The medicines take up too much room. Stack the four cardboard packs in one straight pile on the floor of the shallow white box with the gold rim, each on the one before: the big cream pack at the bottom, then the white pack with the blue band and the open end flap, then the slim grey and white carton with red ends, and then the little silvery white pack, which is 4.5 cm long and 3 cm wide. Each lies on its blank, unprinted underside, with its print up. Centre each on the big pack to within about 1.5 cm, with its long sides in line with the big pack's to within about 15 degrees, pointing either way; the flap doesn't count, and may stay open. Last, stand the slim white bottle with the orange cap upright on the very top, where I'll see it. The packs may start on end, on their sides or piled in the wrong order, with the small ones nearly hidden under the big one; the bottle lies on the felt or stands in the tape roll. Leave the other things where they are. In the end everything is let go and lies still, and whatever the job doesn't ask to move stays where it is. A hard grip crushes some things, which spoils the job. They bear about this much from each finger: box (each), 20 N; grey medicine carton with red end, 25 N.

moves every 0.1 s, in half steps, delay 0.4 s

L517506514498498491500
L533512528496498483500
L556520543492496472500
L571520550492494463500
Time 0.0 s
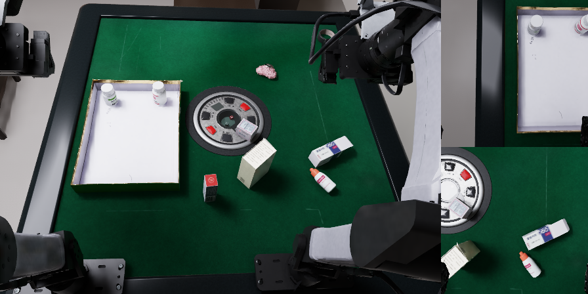C558 R564603355498589546600502502094 L427602346500588548600499503094

L570510546496492464500
L574502545498490463500
L582500547496490462500
L578500544496490464500
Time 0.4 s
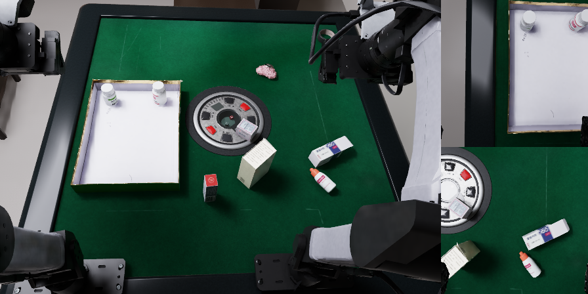C558 R564603355498589546600502502094 L431606350505590543600493504094

L583506541492490463500
L586508537488488462500
L581502532489490465500
L585504531487490464500
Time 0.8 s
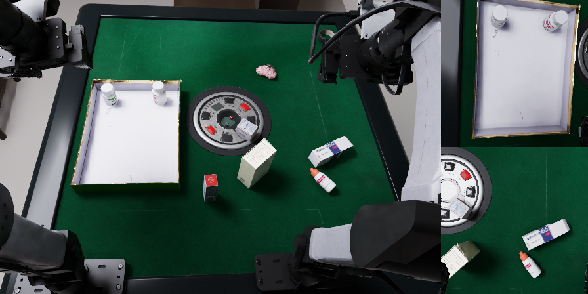C558 R564603355498589546600502502094 L442611356517591537597479509094

L590508528483488466500
L587506523485490468500
L592508520481490467500
L593510516478488469500
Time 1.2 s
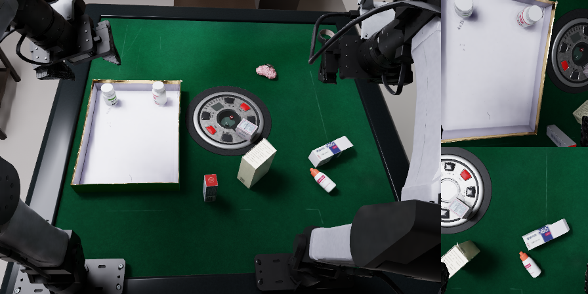C558 R564603355498589546600502502094 L452615360527591531593467516094

L587508515480488471500
L592510510476488470500
L593512506474488472500
L589508505475490474500
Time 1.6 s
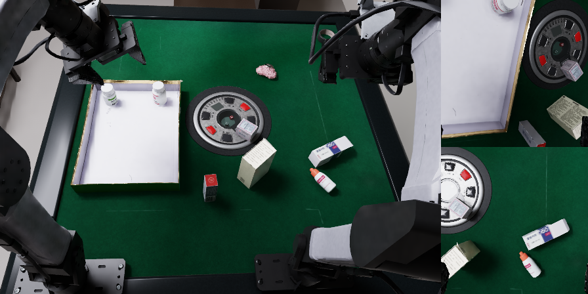C558 R564603355498589546600502502094 L464619363537590523588458524094

L592512500471490475500
L595514496469488475500
L588512493470488477500
L591514487468490479500
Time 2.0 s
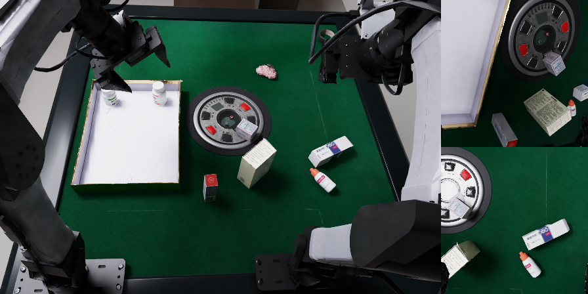C558 R564603355498589546600502502094 L476624364544589513582454534094

L591514485466488478500
L585512486467490481500
L589516479465490482500
L590516475463490484500
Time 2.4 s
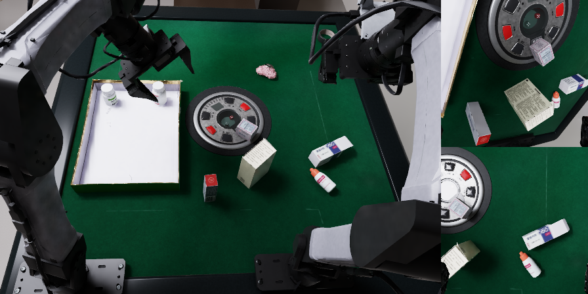C558 R564603355498589546600502502094 L488629364550586503577454544094

L583512475464490486500
L585516470462490487500
L585516468459488489500
L577514466461490489500
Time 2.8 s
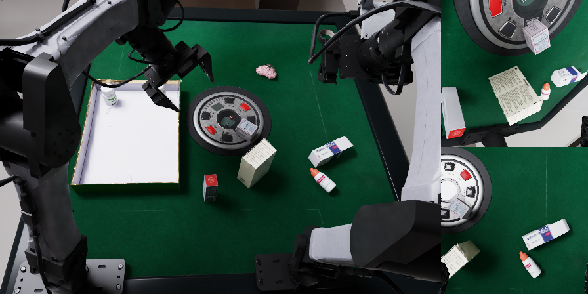C558 R564603355498589546600502502094 L500633361555583493572457554094

L578516464461492491500
L569516464463492492500
L565514465464492494500
L552508468470494495500
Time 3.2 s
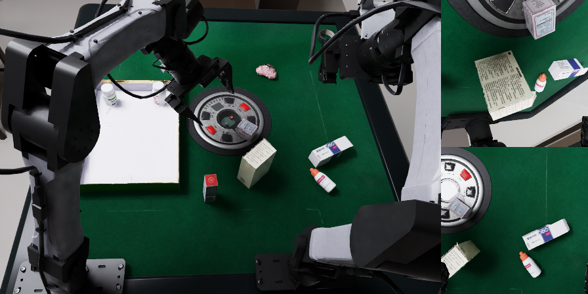C558 R564603355498589546600502502094 L511638357557580482569465563094

L543508473474496496500
L536506477479496495500
L531508478479498495500
L529508478480498498500
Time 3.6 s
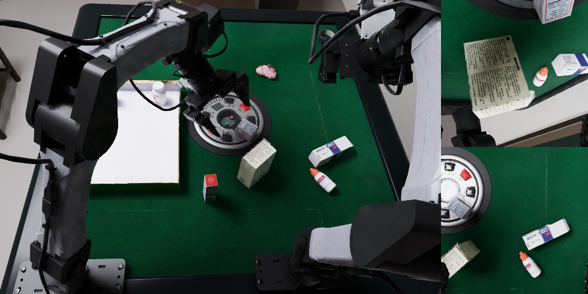C558 R564603355498589546600502502094 L520643353558577473567474570094

L526508477480500498500
L526506477482500498500
L525504479482500496500
L525504479482500496500
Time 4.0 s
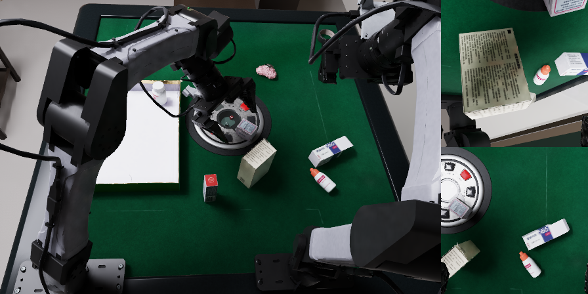C558 R564603355498589546600502502094 L524645351558575469566479572094

L523500480484500497500
L518498483486500497500
L516494485489500495500
L515492487489500495500
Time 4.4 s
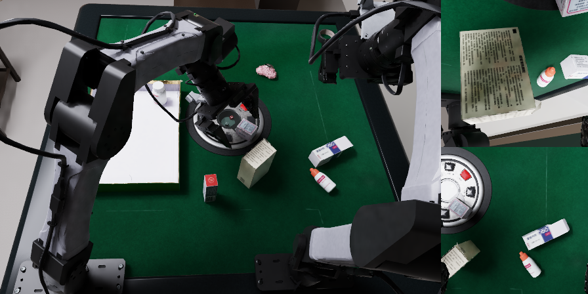C558 R564603355498589546600502502094 L525647349557575466566483573094

L513492487489500495500
L513492487489500495500
L511494486491500496500
L505496489492500498500
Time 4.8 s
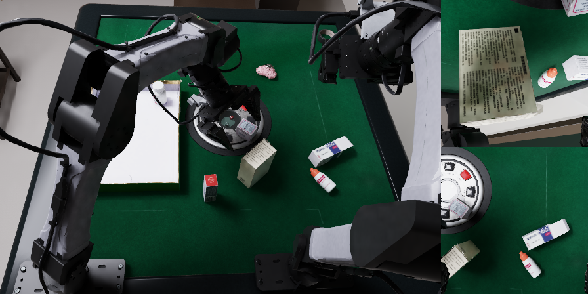C558 R564603355498589546600502502094 L526648349557574465566484573094

L500498492494500501500
L497500495
L497502495
L495502495
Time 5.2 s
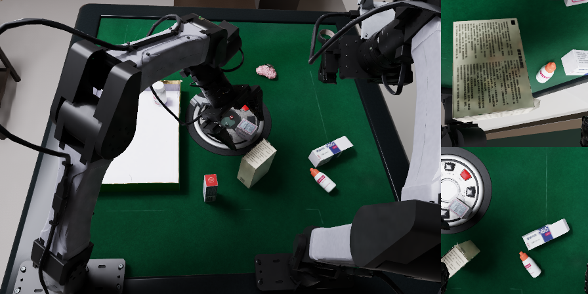C558 R564603355498589546600502502094 L528647348559572463566484574094

L495500495
L497500497
hold
hold
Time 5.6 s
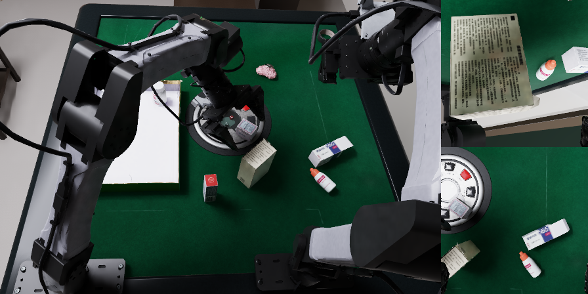C558 R564603355498589546600502502094 L529647348559571462565485574094

hold
hold
L504514491498504502500
L511526480495506505500
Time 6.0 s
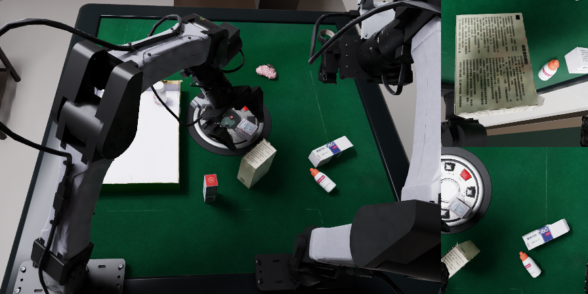C558 R564603355498589546600502502094 L528647347559571461566486574094

L514540472492508507500
L518546467490510508500
L515548470490510508500
L512550474490508508500
L511546480492506507495
L510540484492506507495
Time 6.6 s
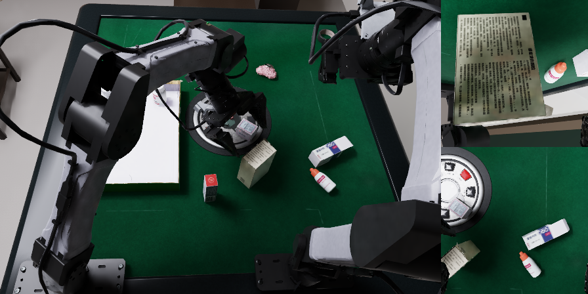C558 R564603355498589546600502502094 L530650345556571458568489573094

L509532488495506505495
L508530490495504503495
L504520491497504503495
L504512493500502502495
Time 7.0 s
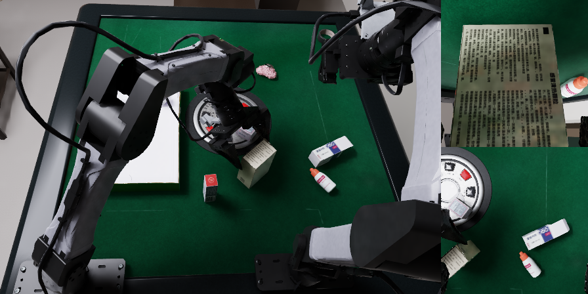C558 R564603355498589546600502502094 L532658340551571451571497570091

L501508496500502500495
L500506498500502500495
L500506500500500500495
L500506500500502500495
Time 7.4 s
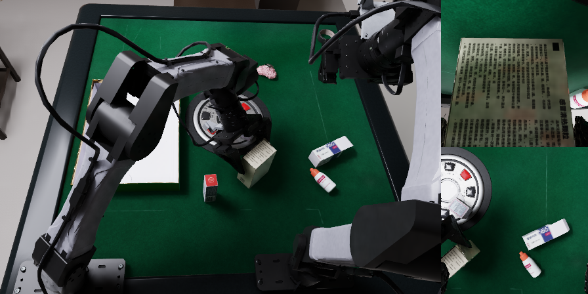C558 R564603355498589546600502502094 L534662339549571449572500569084

L500506500500500500495
L500504500500502500495
L498502500500500500495
L500502500500500500495
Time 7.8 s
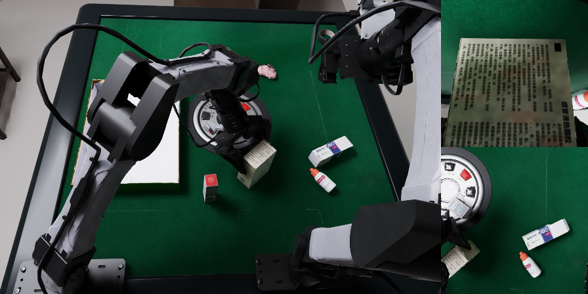C558 R564603355498589546600502502094 L534662339549571448573500569077

L498502500500500500495
L498500500500500500495
L498500500500500500495
L498500500500500500495
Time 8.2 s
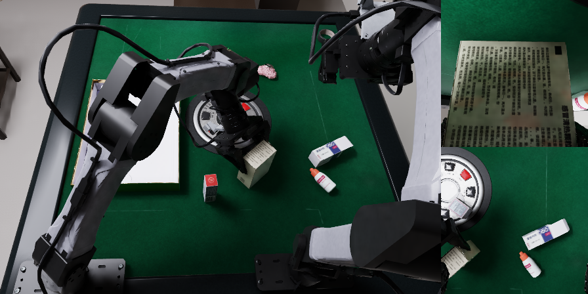C558 R564603355498589546600502502094 L534662339548571448573501569070

L498502500500500500495
L500502500500500500495
L500502500500500500495
L500502500500500500508
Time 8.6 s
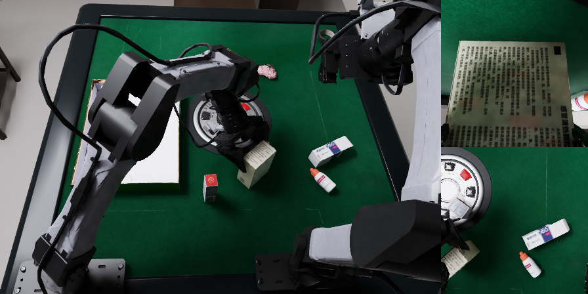C558 R564603355498589546600502502094 L534662339548570448573501569066

L498482500505500497500
L498462502509500496500
L486438507519502498500
L477412513529502500500
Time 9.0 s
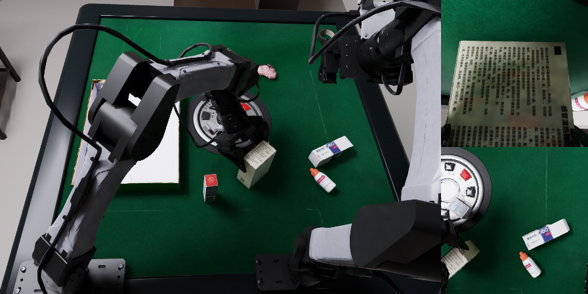C558 R564603355498589546600502502094 L534662339548570448573501569064

L456402523541502509500
L440398530547500519500
L424414538551498528500
L413434542552498534500
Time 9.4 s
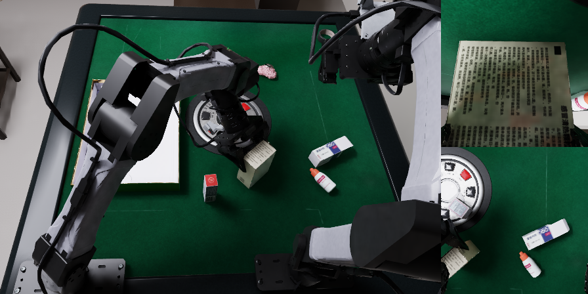C558 R564603355498589546600502502094 L534662339548571449573500568064

L407446549551496536500
L400450552553496536500
L394454554553494538500
L390458553555494539500
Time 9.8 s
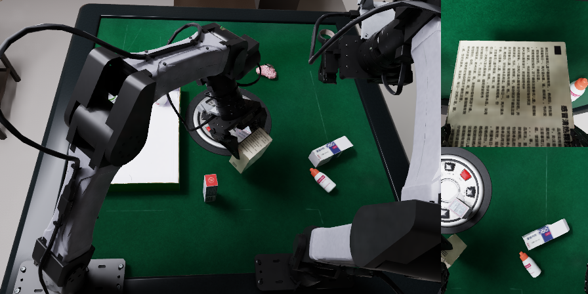C558 R564603355498589546600502502094 L528651342542583463574492567064

L387464555554492541500
L387466557556492541500
L392468564559490540500
L394470571564490537500
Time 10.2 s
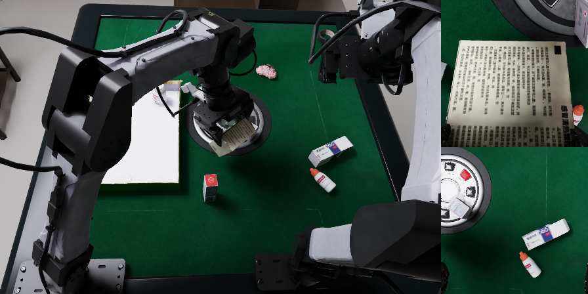C558 R564603355498589546600502502094 L517648348527595482575491565064

L396472573566490535500
L395472575566488535500
L397474576568488536500
L397474576570486536500
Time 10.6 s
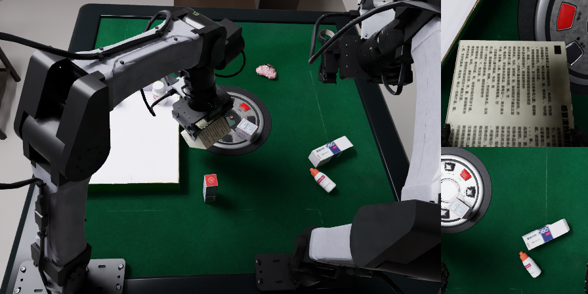C558 R564603355498589546600502502094 L502648350508600499576495565064

L398478572570486536500
L399476570572484536500
L401478568572484536500
L404480563570482536500
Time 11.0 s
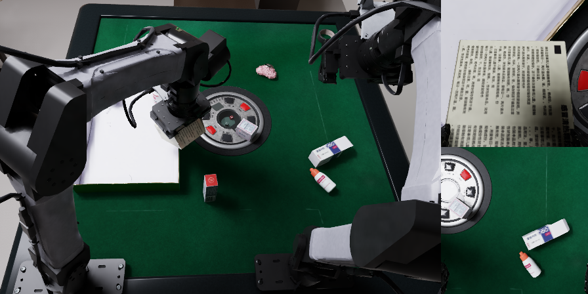C558 R564603355498589546600502502094 L488652354489598518575496566064

L431466561560486526500
L444468557554488522500
L455468556551488518500
L453476545547488519500
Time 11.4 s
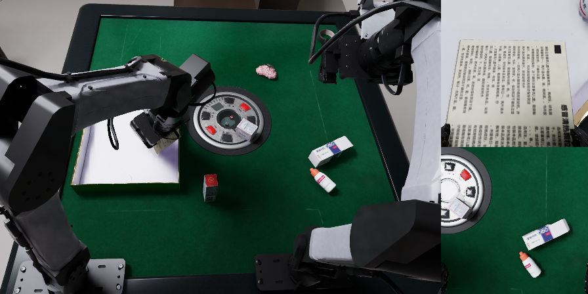C558 R564603355498589546600502502094 L473658356471589534573498568064

L460478540537490516500
L471476541531492515500
L477478540526492512500
L479486532522492513500
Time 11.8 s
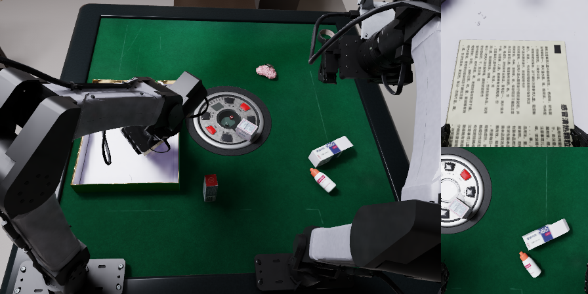C558 R564603355498589546600502502094 L466663358461581544572497570064

L476492527517492514500
L476492523515492514500
L476492523515494514500
L476490523515494514500
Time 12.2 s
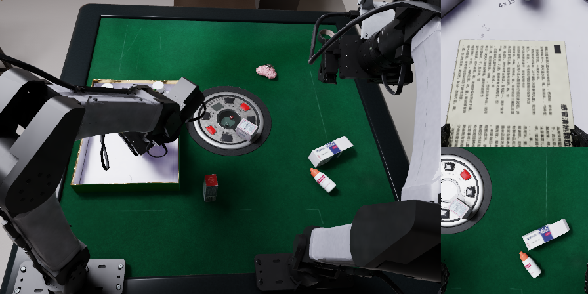C558 R564603355498589546600502502094 L464665360457577548571495570064

L478484524518494512500
L478480524518494510500
L478476524518494510500
L478474524518494510500
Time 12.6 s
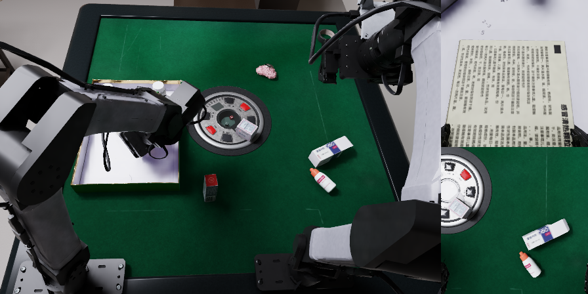C558 R564603355498589546600502502094 L464667360455577546571498570064

L478474524518494510500
L478474524518494510500
L481478520516494510500
L486480515512496509500
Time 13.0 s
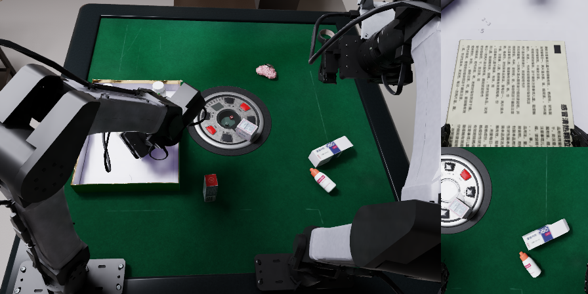C558 R564603355498589546600502502094 L464668360455576546571499570064

L492486510509498506500
L495490505505498503500
L498494502
hold
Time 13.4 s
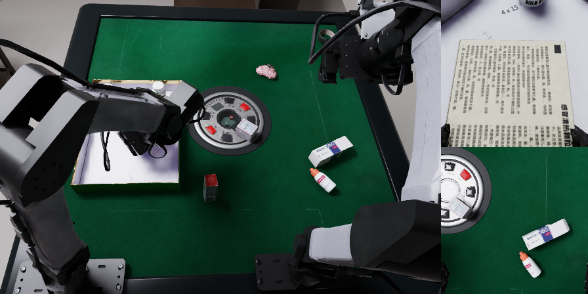C558 R564603355498589546600502502094 L462667362452573549570497572064

hold
hold
L500508500498500500500
L500516500496500501500
